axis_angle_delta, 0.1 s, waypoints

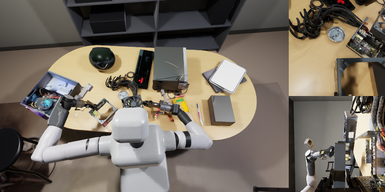R 367 -43 150, 26 96 4, -2 5 -100, 25. L 370 321 166, 25 -43 -86, -70 -70 15, 9. Camera -177 -42 1332, 46 -1 -89, -7 -100 -2

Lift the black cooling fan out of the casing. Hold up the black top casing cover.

right position: -0.2 -0.6 0.7; rotation: 0.98 -0.16 0.14 0.6; gripper: 0.0
left position: 0.9 -0.1 0.9; rotation: 0.61 -0.52 -0.60 0.8; gripper: 0.0
